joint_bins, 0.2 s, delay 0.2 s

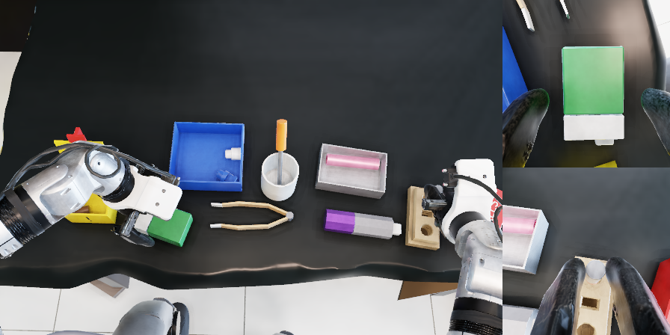R joints -35 -53 16 33 36 37 25, 388 -288 77, 71 16 -68, 21 -98 -1, 14. L joints -37 53 -44 0 1 21 -70, 250 128 50, -5 -38 -92, -99 11 1, 68. Camera 91 -61 740, 37 9 -92, 24 -97 0

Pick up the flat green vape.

129 130 128 129 127 126 128 0 128 127 127 129 128 129 129 243
